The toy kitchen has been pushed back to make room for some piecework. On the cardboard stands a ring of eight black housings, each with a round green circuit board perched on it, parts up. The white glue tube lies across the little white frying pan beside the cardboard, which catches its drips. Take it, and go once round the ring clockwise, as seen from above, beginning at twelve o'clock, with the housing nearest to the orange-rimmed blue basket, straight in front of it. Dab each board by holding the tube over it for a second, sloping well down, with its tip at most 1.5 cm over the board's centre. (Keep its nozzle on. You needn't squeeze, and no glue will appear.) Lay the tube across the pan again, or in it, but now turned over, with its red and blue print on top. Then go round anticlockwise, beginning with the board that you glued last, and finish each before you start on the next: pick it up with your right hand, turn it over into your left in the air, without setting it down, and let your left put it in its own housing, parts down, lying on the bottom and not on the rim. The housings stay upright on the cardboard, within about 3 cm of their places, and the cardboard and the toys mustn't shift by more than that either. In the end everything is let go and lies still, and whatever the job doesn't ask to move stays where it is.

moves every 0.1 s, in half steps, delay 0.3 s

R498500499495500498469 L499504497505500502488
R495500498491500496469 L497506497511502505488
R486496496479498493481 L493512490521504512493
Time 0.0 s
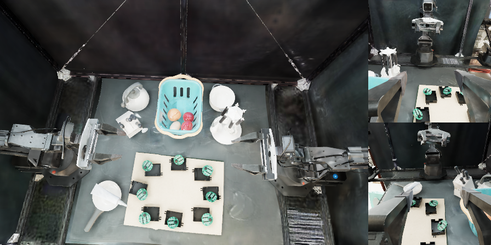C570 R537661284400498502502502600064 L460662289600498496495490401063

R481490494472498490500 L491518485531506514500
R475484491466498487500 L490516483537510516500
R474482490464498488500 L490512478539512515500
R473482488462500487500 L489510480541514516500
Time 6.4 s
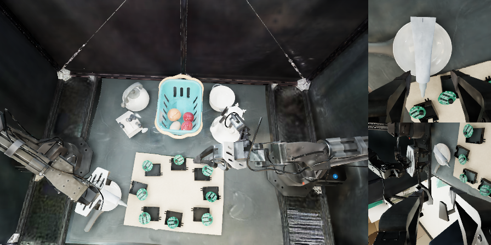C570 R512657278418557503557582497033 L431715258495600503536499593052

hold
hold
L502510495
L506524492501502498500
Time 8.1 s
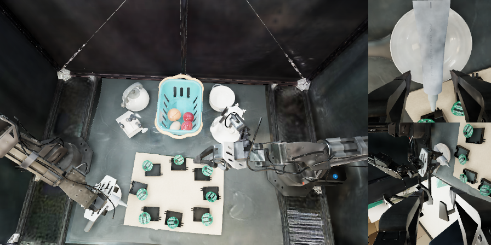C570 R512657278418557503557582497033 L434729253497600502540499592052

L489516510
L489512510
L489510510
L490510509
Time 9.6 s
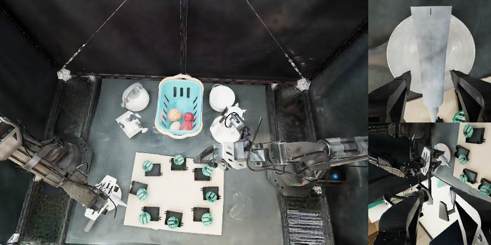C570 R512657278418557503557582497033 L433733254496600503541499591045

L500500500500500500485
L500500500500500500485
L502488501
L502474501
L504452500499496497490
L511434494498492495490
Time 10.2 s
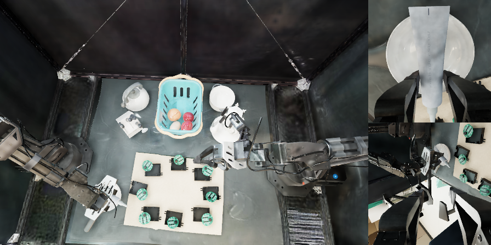C570 R512657278418557503557582497033 L433733254496600503541499591029

L522436495495480491490
L527448499496470489490
L531460503495462487490
L535464505495458487490
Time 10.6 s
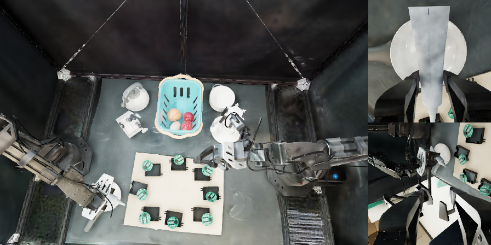C570 R512657278418557503557582497033 L432727255495600504538498593029

L538468504493456486490
L538468504493456486490
L539468502491456485490
L538468504491456485490
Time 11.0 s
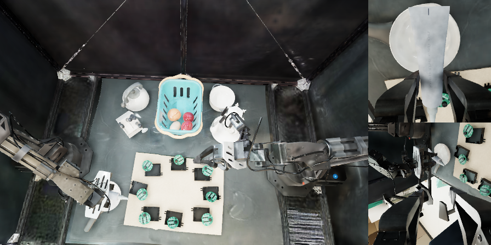C570 R512657278418557503557582497033 L435721257500600502515498599029

L538466504491456485490
L540466505491458485490
L540466503489458484490
L540466503489456484490
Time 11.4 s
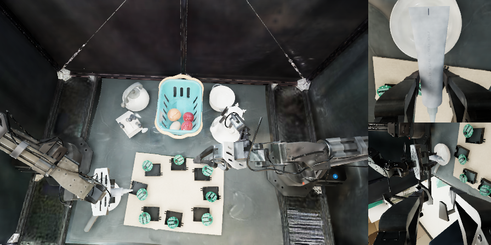C570 R512657278418557503557582497033 L440718259506600500487500599029

L540464505489456486490
L540464505489456486490
L540464505487456485490
L540464505487458485490
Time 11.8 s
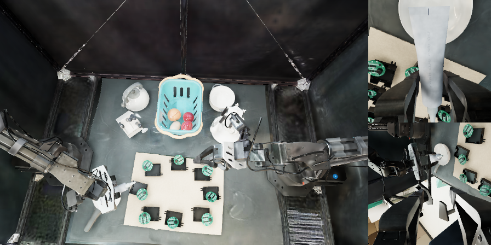C570 R512657278418557503557582497033 L444715261512599499461505592029

L541464505487458485490
L541464505487456485490
L540464505485456485490
L541462505485458485490
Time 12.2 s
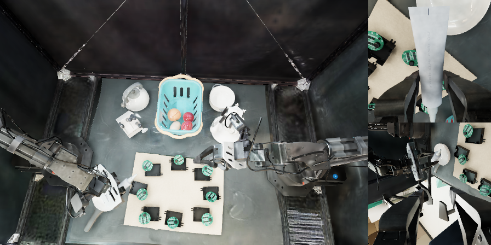C570 R512657278418557503557582497033 L448711263517598498438513578029

L542460504485458485490
L541460505485456485490
L541460505483458484490
L541458505483458484490
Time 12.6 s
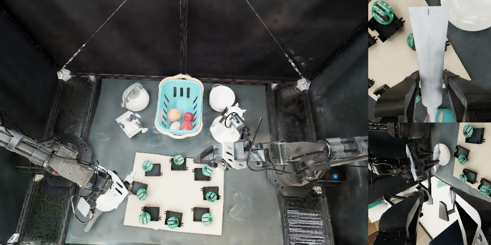C570 R512657278418557503557582497033 L453708265524597497421521557029

L541460507483458484490
L541458505481458483490
L543458506479458484490
L543458506479460484490
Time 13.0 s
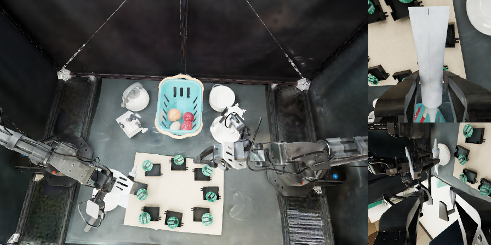C570 R512657278418557503557582497033 L457705267530595497410529532029

L543456506481460485490
L541456505480458482490
L541456505479458484490
L542456508479460484490
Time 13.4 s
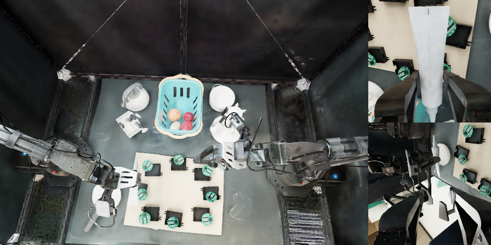C570 R512657278418557503557582497033 L462702268536593496407536505029

L542456508477460483490
L542456508477460483490
L544456509477460483490
L544456509477462483490
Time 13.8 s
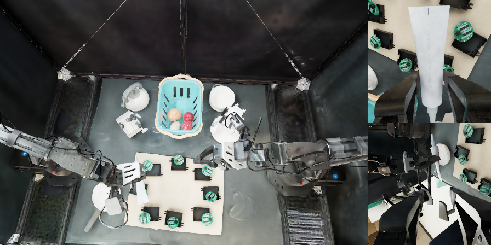C570 R512657278418557503557582497033 L467698270542590496411540477029

L542456508477462483490
L542458508475462482490
L544458509475462482490
L544456509474464484490
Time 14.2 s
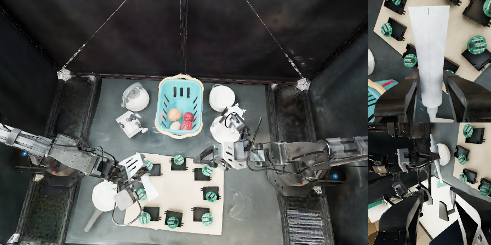C570 R512657278418557503557582497033 L471694271549587495423541451029

L544456509474464484490
L544456509473464481490
L542456508473464481490
L543456511472466483490
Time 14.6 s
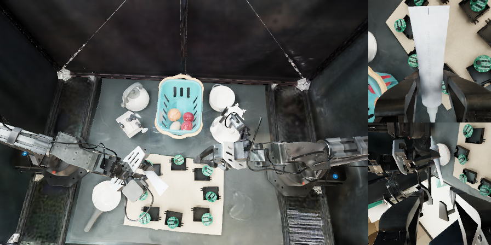C570 R512657278418557503557582497033 L476691273555583496440536429029

L543454511472466483490
L543454511471466482490
L543454511471466482490
L543454512471466482490
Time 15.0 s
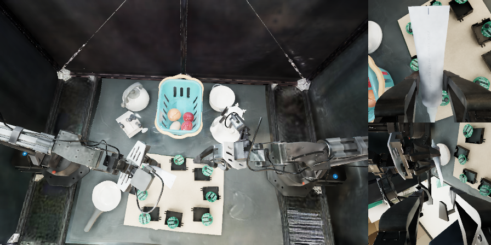C570 R512657278418557503557582497033 L481687274561579496460526412029

L543452512471468481490
L541452512473470481490
L533458508479480484490
L528462506484486486490
